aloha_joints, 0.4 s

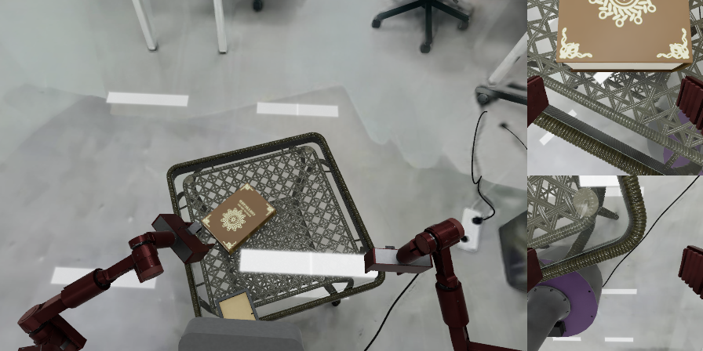R joints 146 -51 -105 -106 56 127 28, 382 -389 107, 3 4 -100, 1 -100 -4, 92. L joints 38 65 -38 -115 -36 84 -19, 459 186 99, 37 -35 -86, -68 -73 0, 90. Camera 78 -20 1248, 47 1 -88, 6 -100 2
[0.656, 1.133, -0.657, -2.001, -0.629, 1.462, -0.329, 0.97, 2.549, -0.896, -1.829, -1.844, 0.974, 2.211, 0.488, 1.00]

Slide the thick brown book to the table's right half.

[0.683, 1.134, -0.640, -1.959, -0.604, 1.406, -0.316, 0.98, 2.459, -0.848, -1.784, -1.906, 1.085, 2.100, 0.575, 1.00]
